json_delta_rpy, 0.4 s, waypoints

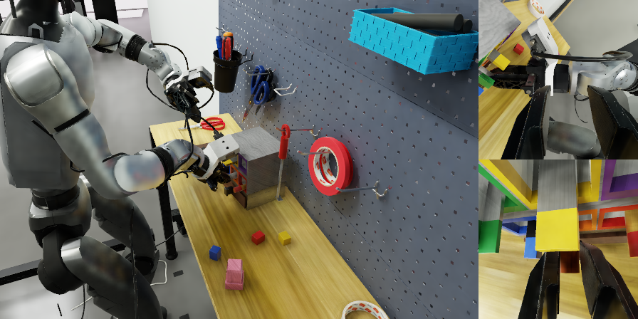R 308 21 69, 62 37 -69, 26 -93 -26, 15. L 244 76 215, 22 -93 -30, -59 -38 72, 32. Camera 162 -711 605, 20 81 -55, 97 -24 0

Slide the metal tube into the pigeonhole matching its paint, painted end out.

{"right": {"position": {"x": 11.0, "y": 0.7, "z": -3.9}, "rotation": {"roll": -0.6, "pitch": 0.5, "yaw": -0.2}, "grip": 0.00}, "left": {"position": {"x": -0.1, "y": 0.1, "z": -0.1}}}
